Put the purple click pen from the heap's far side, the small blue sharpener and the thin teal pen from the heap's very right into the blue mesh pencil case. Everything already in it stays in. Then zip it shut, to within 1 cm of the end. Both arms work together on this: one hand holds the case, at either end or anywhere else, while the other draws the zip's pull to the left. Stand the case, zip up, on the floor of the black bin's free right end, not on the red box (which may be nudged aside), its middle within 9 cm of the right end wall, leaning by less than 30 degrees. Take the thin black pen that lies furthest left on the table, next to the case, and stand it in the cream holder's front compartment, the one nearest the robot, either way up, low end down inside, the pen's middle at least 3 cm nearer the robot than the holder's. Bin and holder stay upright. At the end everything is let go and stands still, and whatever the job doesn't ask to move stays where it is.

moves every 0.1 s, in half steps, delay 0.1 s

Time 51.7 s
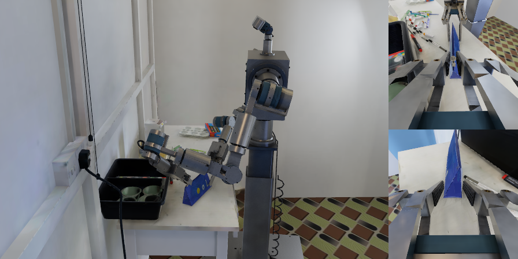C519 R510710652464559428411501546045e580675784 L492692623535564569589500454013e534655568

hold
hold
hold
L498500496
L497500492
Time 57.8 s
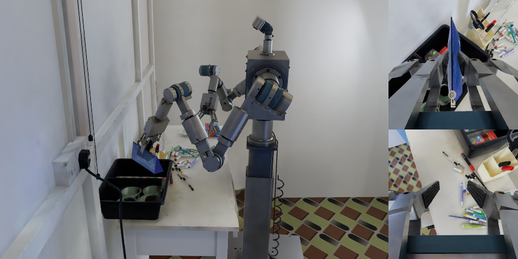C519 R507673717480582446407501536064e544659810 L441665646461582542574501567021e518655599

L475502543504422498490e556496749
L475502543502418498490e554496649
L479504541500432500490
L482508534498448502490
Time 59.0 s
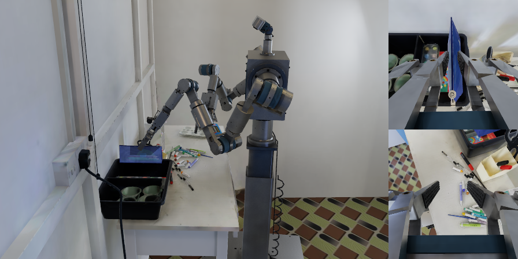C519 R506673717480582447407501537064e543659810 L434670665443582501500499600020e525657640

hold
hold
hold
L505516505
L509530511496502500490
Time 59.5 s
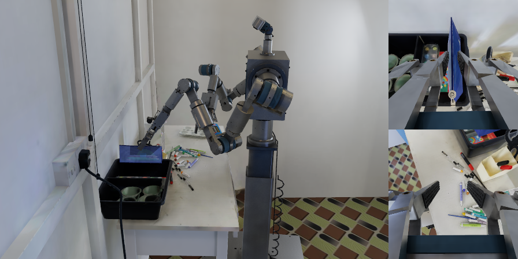C519 R506673717480582447407501537064e543659809 L434670666443582501500499600020e525658639

L507552509e502522451
L500568504e500526432
L500566496
L502558498
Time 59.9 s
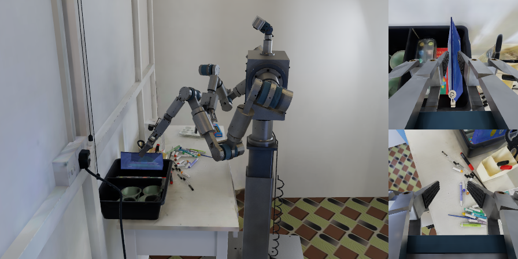C519 R506673717480582447407501537064e543659809 L435679667442582500501501600020e527661632

L502542500e497510454
L500530498e482502450
L498522496
L500522498
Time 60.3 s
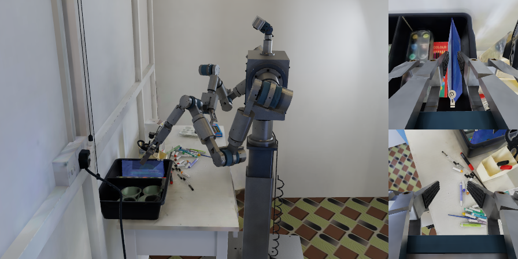C519 R506673717480582447407501537064e543659809 L435689667443582500501501600020e528664623

L500522500
L500522498e490500469
L502518496e486498465
L501516494
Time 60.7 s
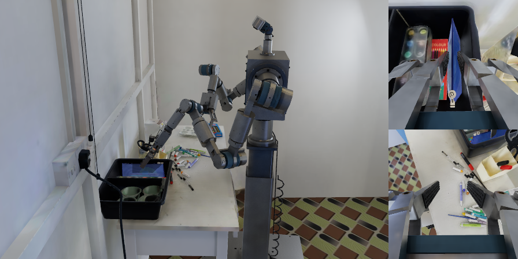C519 R506673717480582447407501537064e543659809 L435694666443582499501501600020e528665620

L500508496500502500514
L498502500500500500513
L500500500500500500510
hold
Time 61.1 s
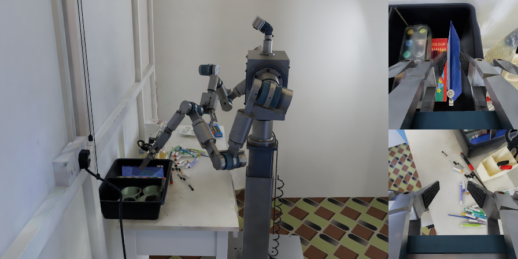C519 R506673717480582447407501537064e543659809 L435695666442582500501501600030e527665617

hold
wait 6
L498478500
L500458500
L498440496502504500500
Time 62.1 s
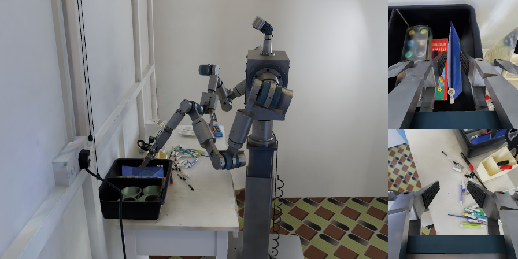C519 R506673717480582447407501537064e543659809 L435692666443582500502501600031e526664617

L497432488502508502500e462476484
L494454483511532507500e492498420
L495482478515556510500
L500500470520564512500
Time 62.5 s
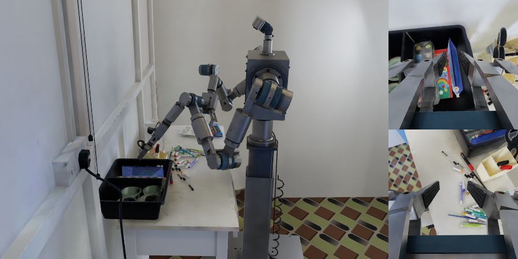C519 R506673717480582447407501537064e543659809 L434681664441579515520496598031e524662609

L500502468522566512500
L515502458522564514500
L530502450522562512500e559492400
L555504441521564510500e548474394
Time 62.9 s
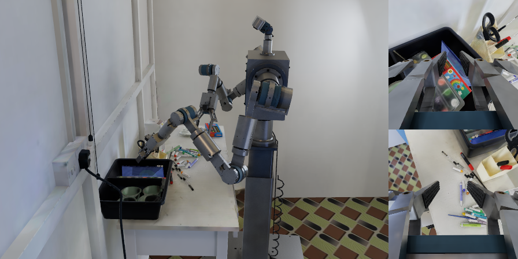C519 R506673717480582447407501537064e543659809 L436682657452570553566489574031e536665585

L573500437523564509500
L585502450519552508500
L587500465515542506500
L604506492508522501500
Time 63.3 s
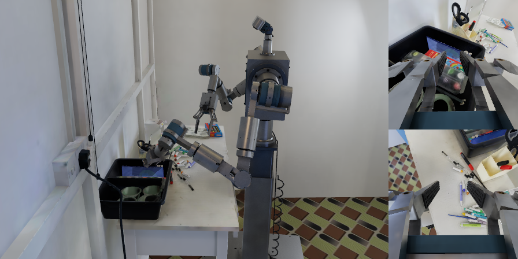C519 R506673717480582447407501537064e543659809 L451682646476558578592489537031e546660567

L616506508
L623524517500502500493
L617536516502504498493e594566610
L568524510500500498493e515584710
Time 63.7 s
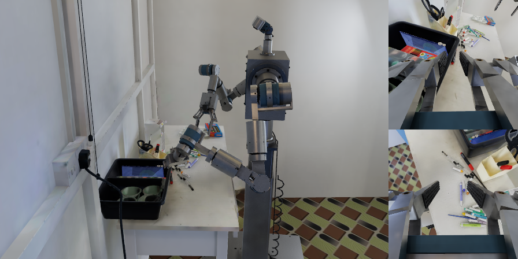C519 R506673717480582447407501537064e543659809 L475685647482556581595488530027e560663573

L553530508
L570546512e406476840
L565550524503496496500e469468693
L540544529505496495500
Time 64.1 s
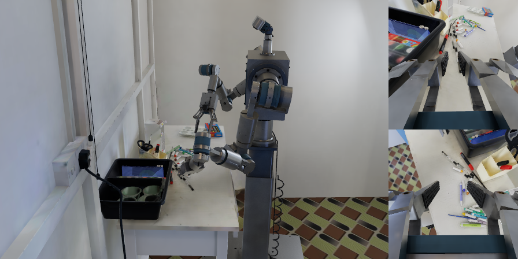C519 R506673717480582447407501537064e543659809 L489694648481557580595489530023e554671626

L518540514
L506528515
L499514508e523506489
L500504502e516508484
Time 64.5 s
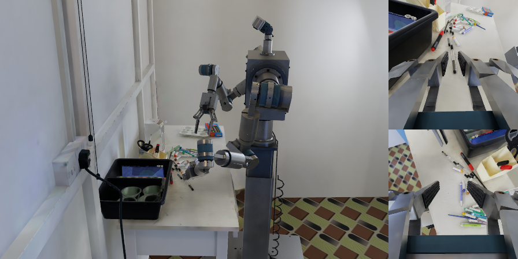C519 R506673717480582447407501537064e543659809 L492701651480556581594488531023e559670633

hold
hold
hold
L499516508
L498532516498502500500
